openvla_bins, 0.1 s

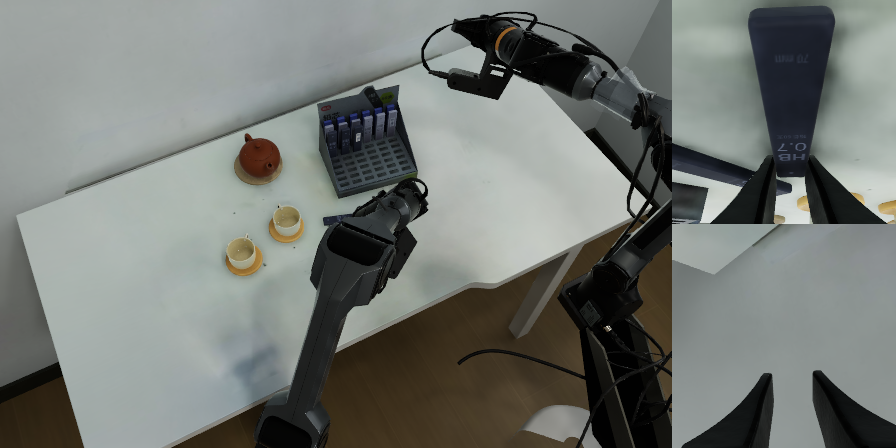R 268 -349 1160, -11 -46 88, -96 -18 -21, 26. L 26 19 1304, -44 25 86, -50 73 -47, 17. Camera 1123, 0 -54 -84

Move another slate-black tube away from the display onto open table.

128 128 128 128 128 128 64 128 125 123 128 128 126 21
